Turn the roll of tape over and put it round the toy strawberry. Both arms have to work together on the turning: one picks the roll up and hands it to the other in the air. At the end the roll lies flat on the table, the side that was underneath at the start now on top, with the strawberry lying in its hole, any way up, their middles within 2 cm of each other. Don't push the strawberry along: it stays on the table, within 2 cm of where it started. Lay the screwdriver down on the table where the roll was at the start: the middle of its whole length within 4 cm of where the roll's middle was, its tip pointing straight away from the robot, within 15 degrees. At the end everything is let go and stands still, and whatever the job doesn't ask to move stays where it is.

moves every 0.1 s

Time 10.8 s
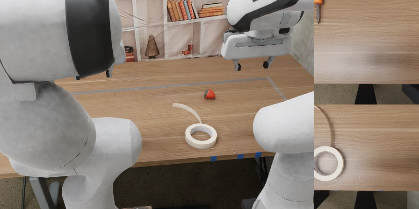C537 R575618453501600501599498511078e589532338 L454617440500600502599499510078e464532324

R498501502501501506500 L511509502500501500500
R497501504501503512500 L522517504500502500500
R495502505502503517493 L534526506500503500494
R495503506502503519493 L541534507500503500494
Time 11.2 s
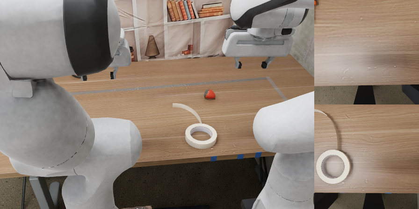C537 R575617454492600502599508508069e590532338 L459619441500600502600500507070e464531325

R494504505502503519500 L541537507499503500500
R493506504502503519500 L540538508499503500500
R493507504502503519500 L540537508
R493507504502503518500 L540537508499502499500
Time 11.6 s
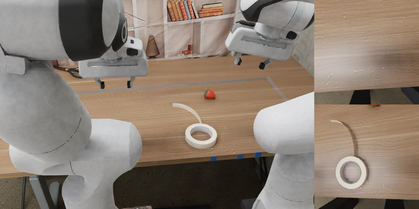C537 R574617456474596505596526505070e593532339 L471629443500600502600500503071e463529333

R493507505502503518495 L541537508499503499494
R492507505502503518495 L541537508499503499494
R492507505502502518500 L541537508
R493507505502502518500 L542536508499502499500
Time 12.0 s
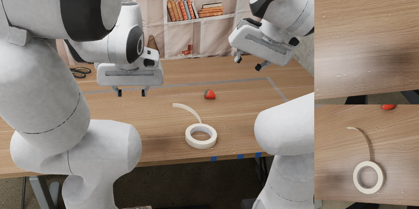C537 R572617457457590508591542502064e597532340 L482638444500600502600500499064e464526343

R493507506502503518500 L542535509499502499500
R494507506502503518500 L543534510499503499500
R494507506502503518495 L544534511499503499494
R494507506502503518495 L545534512498503499494
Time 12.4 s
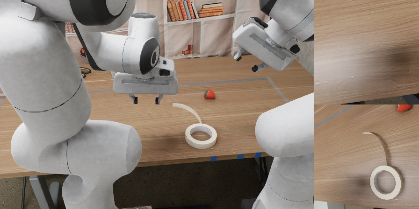C537 R571618459442581511581558500058e601532342 L494646446500600502600500495057e466525355

R494507506502503517500 L545535512498502499500
R494507506502503517500 L545535513498503500500
R493507506502504517500 L544535513499503500500
R494507506502504517500 L544534513499503500500
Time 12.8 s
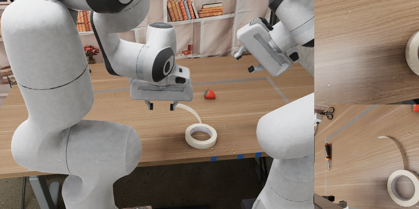C537 R570618460429569515570572499057e605532345 L506654448500600501600500492058e469526368

R494507506502504517494e509497516 L545534513499503500494
R494506505502503516494e507497517 L544532512499503500494
R495506505501503515500 L541529511
R495506503501501512507 L534525510499502500500
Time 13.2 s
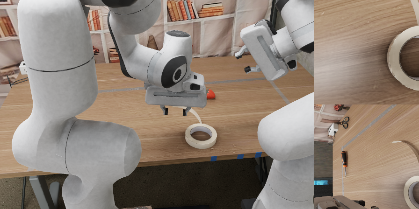C537 R569619462420557520558582498050e608532348 L517661450500600500599500488051e472529380

R495505502500501511500 L528521509
R495504501500500510500 L523517508500501500500
R496503501500500509500 L520514507
R496502501500500508500 L517512506500501499500
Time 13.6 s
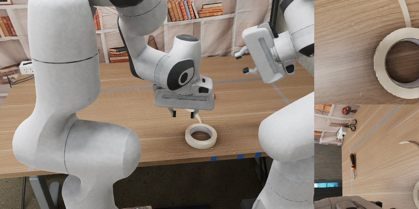C537 R568619463416550522551586497050e609531350 L524665452500600500599500487051e474532387

R497502501500499506500 L514511505
R496502501500499506500 L512511505
R496502501500499506500 L511510504501501500500
R497502502500499506500 L512510504
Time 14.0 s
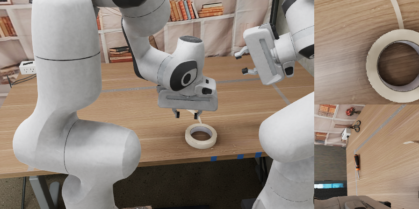C537 R568619463414547522547588497050e610531351 L527667452500600499599500486051e475533389

R497502502500499505500 L511510504
R498501502500499504500 L508508504
R498501502500499503500 L505507503
R498500501 L502506503
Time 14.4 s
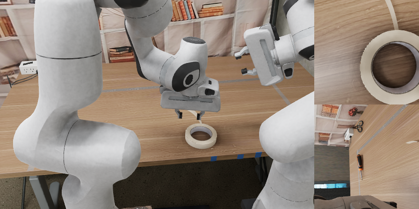C537 R567620463413544522545589497050e610531352 L529667453500600499599500486051e476534391

R498501501 L501506503
L501506503
L502506502
L502505502
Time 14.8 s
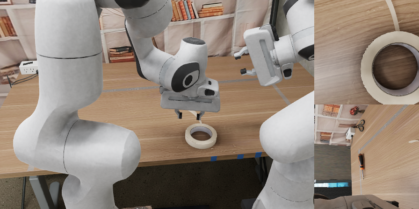C537 R567620463412543522544590497050e610531353 L529668453500600500599500486051e476534392

L502504501
L501502501
hold
hold
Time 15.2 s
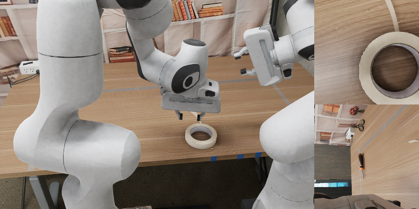C537 R567620463412543522544590498050e610531354 L529669453500600500599500486051e477535393

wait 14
L500510506
L501522512
L502536516
L504549518
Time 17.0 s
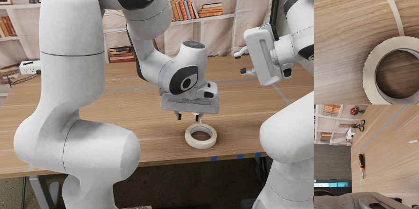C537 R567620463412543522544590498050e610531353 L528672456499600502599501485051e477537396

L506544514
L507545511
L507543508
L506540507
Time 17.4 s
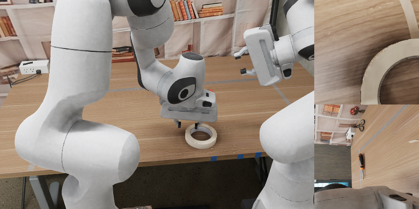C537 R567620463412543521544590498050e610531353 L528684458500600501599501485051e481543405

L505538505
L505532505
L504527505
L504519505
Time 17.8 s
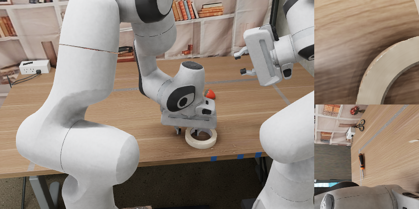C537 R567620463412543521544590498050e610531353 L529691458500600500599500485051e484548409

L503513505
L503509504
L503507504
L502506503
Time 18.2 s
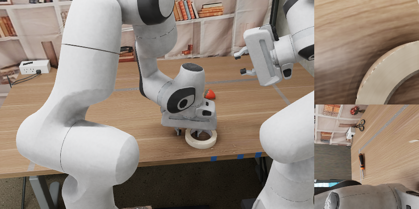C537 R567620463412543521544590498050e610531353 L529693459500600500599500486051e484550411

L502505502
L501503501
hold
L500500500500500500460
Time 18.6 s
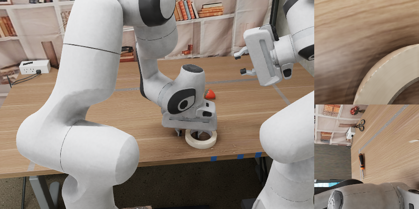C537 R567620463412543522544590498050e610531353 L530694459500600500599500486043e485551412

L499499499500500500460
L499498499500500500465
L499498499500500500481
L500498499500500500481
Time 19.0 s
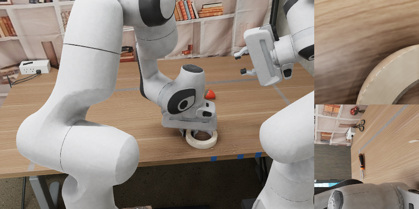C537 R567620463412543522544590498050e610531353 L530694459500600500599500486020e484551412

L500498499500500500481
L500485499
L500472499
L500464499498501493490
L499459497496501487490
L494458496494502481490
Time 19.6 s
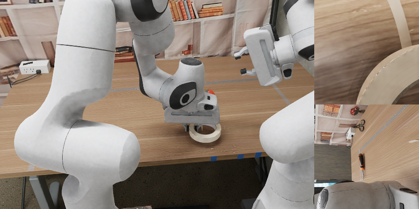C537 R567620463412543522544590498050e610531353 L533687460509600499599491486020e479548410

Re494498501 L489459497493503478490
Re494498501 L489461498493504476490
L491462499494504475490
L493464500494504475490
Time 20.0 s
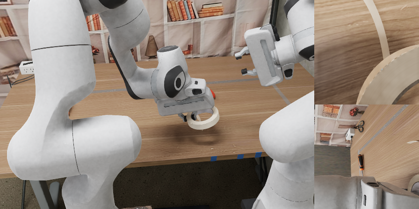C537 R568620463413543522544590497050e610531353 L530676462531595494594468486020e460545410

R498500501 L497466501493505474490
L500469504493505473490
L502470507492505472490
L503470510492505470490
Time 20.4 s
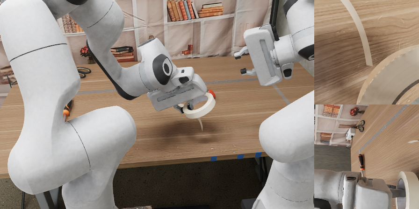C537 R567620463413543522544590497050e609531353 L528667464550586488584448485020e442548410

L505469514492505469490
L506468518492504467490
L506467521492504467490
R490498508502501505500 L506467522492504466490
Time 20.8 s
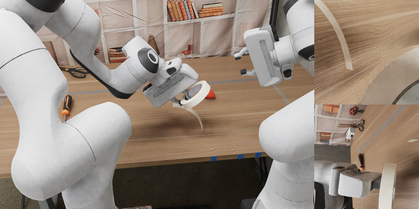C537 R567620463412543522543590497050e609530354 L527660469568571481570429487020e426557411

R480498515502502509500 L506467524492504465490
R468499521502503514500 L505468524493504465490
R460501525501502516500 L504468525494503466490
R468504522501501513500 L504472520495503472490
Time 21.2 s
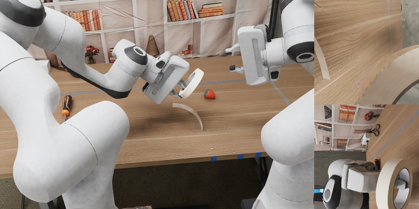C537 R558618468408528526529596498050e608529361 L526655475583550475550414491020e415570413

R470505523501501513500 L503472520495503472490
R472504523501502513500 L503471520496503473490
R475504521500502512500 L502472518497502475490
R477505519500502510500 L500472519497502475490
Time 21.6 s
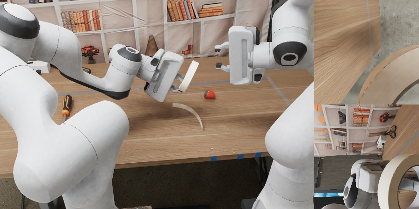C537 R549618474405514529515599499050e603527373 L527652480590534472534406495020e410581415

R479505516500501508500 L499473518497502476490
R482504514500501507500 L498473517497502477490
R485504512500501506500 L498475515498501478490
R490504508500500504500 L499477511499501482490
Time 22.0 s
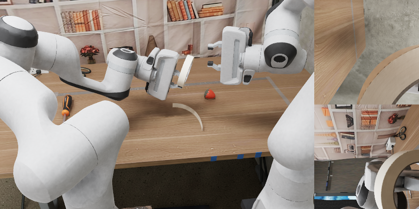C537 R544618478405506531507600500050e597526381 L526650485593521470521402498020e408589417

R491503506500500503500 L500477510499501483490
R492503505499500503500 L499477509499501484490
R491502505499500504500 L499476510499501484490
R490502505499500504500 L499476511500501484490
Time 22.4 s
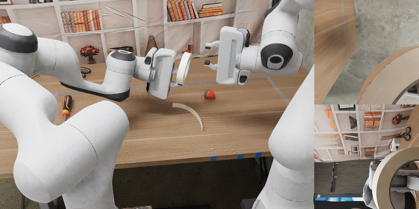C537 R542618479405502532503600500050e594526384 L525648487594513470514401500020e407594417

R490503505499500504500 L499477511500501483490
R492503503 L499478509500501485490
R495503502 L500480507500501488490
R497502500 L500481505501501490490
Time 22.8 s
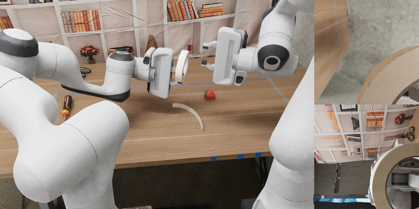C537 R540619481405500532500600500050e591527387 L525647489595507469508400502020e407598418

R498501500 L500481503501501491490
R498501499 L500481503502501491490
R498501499 L499481502502501492490
R498501499 L499485502501500493490
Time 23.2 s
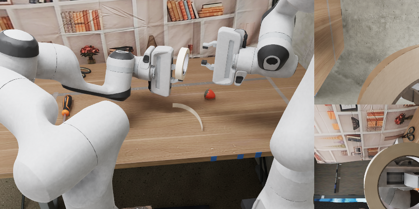C537 R540619481405500532500600500050e591527387 L526644489595503468503400501020e408598418

R498501499 L499490501501500495490
L498495500
L498499499
L498500499
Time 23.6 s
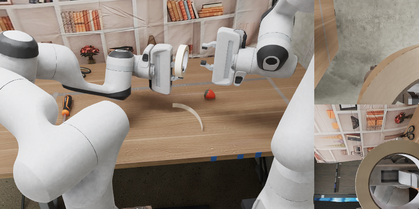C537 R539619480405500532500600500050e591527387 L525643490595500468500400500020e407599418

hold
hold
hold
hold
hold
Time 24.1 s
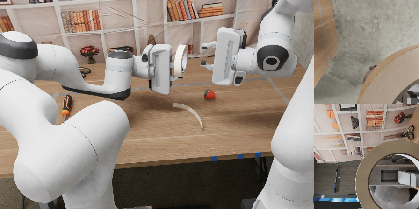C537 R540619481405500532500600500050e591527387 L525643490595499469499400500020e407600418

hold
hold
L501501498
R491499507
R482499515
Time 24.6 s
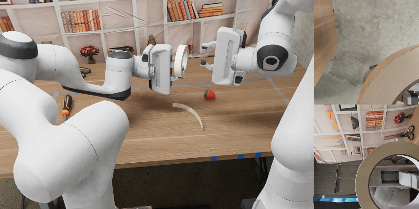C537 R539618481405499532499600500050e590527388 L525642489595499468499400500020e407600418

R470499521
R460501524
R458503521
R460504518
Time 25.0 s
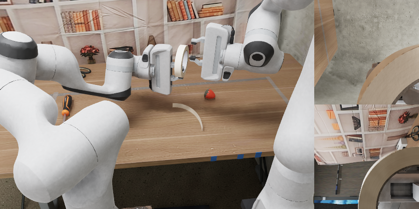C537 R529617487405499532498600500050e584527391 L525642489595499468499400500020e407600418

R469505514 Le502492501
R476504511 Le502492501
R486503508
R493502505
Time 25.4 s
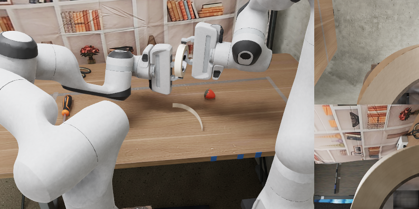C537 R522618490405499531499600500050e578529394 L525642489595499468499400501020e407599418

R497502503 L500502500
R498501502
R498501502500501499460
R498501502500501499460
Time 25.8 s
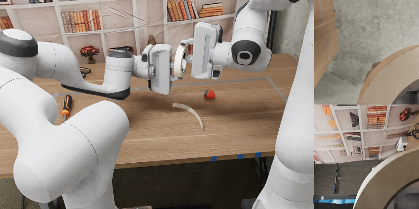C537 R522618490405499531499600500028e578529395 L525643489595500469500400500020e407598418

R498502502500501499464
R498501501500501499480
R499501501500501499480
R499501501500500499480
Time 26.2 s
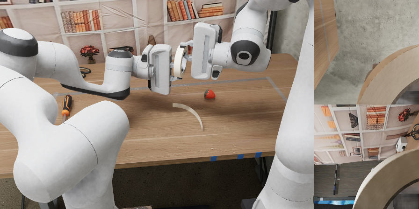C537 R522618490405500532500600499021e578529395 L525643489595500469500400500020e408597418

L502499500499500500529
L502499500499500500529
L502499500499500500528
L500499501500500500507
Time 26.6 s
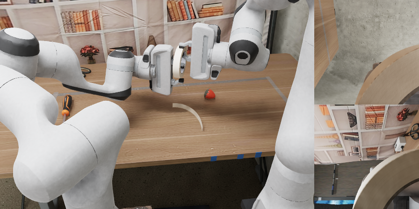C537 R521619490405501531501600499021e577529395 L526643489595500468500400500050e408597418

R503498500 L497499502
R504498500 L496499503
R503498499 L496499503
R502498499 L496499502
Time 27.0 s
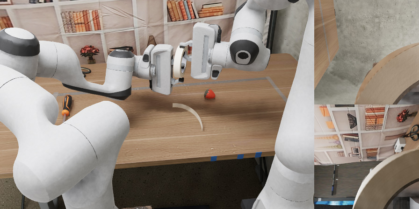C537 R522619491405501532501600499021e577529395 L526643489595500468500400500047e408597418

R501498498 L497499501
R500498498 L484500504
R500498498 L471500508
R500498498 L473500507
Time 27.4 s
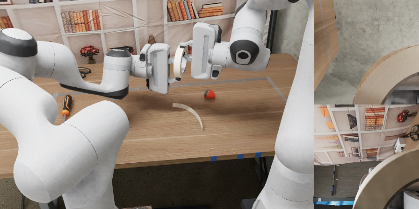C537 R522619491405501532501600499021e577529395 L522642491595499470499400500047e407597417

R506503499500498494490 L466502508499499507506
R512508501499497488490 L463504507498497513506
R519513503498496482490 L458505506497495519506
R523514505498496479490 L453506505497494523500
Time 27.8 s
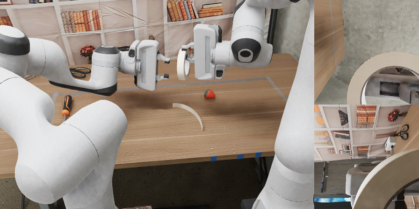C537 R524622491405512529512599499021e578529394 L511641496597506475507400503053e404592413

R519510505498497482490 L462507501498495521500
R519511505498496481490 L461508498498494522500
R519513504498496480490 L461509497498494524500
R516512504498497482490 L468510496498495521500e507455484
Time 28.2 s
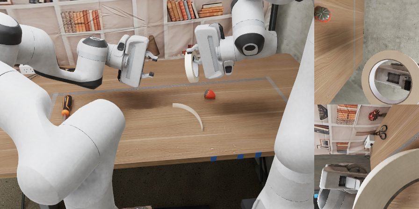C537 R530626492408530524530595498021e580528393 L498641498596523482524403507054e402581408

R517513505498497481490 L463509495498494522505
R518516505498496480490 L460509495498493523505
R515514504499497483490 L466509495498494520500
R515515505499497481490 L461508494498494521500
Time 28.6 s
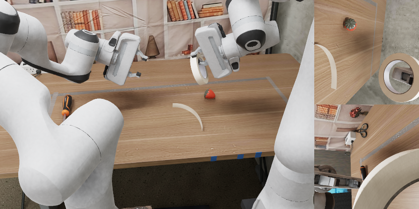C537 R535630492413545520546589498021e580528393 L487641498592538488539409512058e404570403

R516518505498496479490 L458509494497493523500
R513516505498497481490 L464509494498494520500
R512517506498496480490 L461508493498494521506
R512520506498496478490 L459508493497493523506e525460485
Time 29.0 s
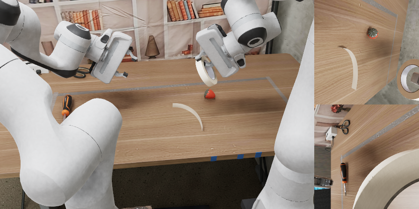C537 R540634493422560516561580498021e580528393 L476642498585553493553417518061e407561398

R509519506498497481490 L465508494498494520500e523465488
R509521507498496480490 L461509494498494522500
R510523507498496478490 L458509494497493523500
R509521507499497480490 L464509495498494520500
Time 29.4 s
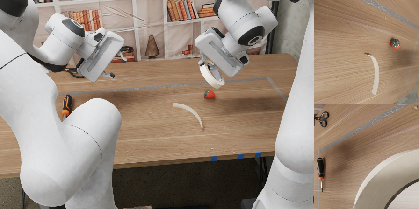C537 R544639493433573512574568499021e578529395 L464643498575567497565428525063e412553395

R509522508499496479490 L461510495497493521505
R511523508499496477490 L458512495497493522505
R509520507499496480490 L464512495498494520500
R510522508499496479490 L462513496498494521500
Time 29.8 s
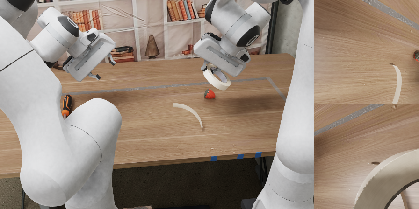C537 R548645494447584507584554501021e574530397 L452645498562578501574441532066e417548393

R511523508500496477490 L461514497497493522500
R510520508500497480490 L468512498497495519500
R510521508500497479490 L465513498497494520505
R512522509500496478490 L462514498497493522505
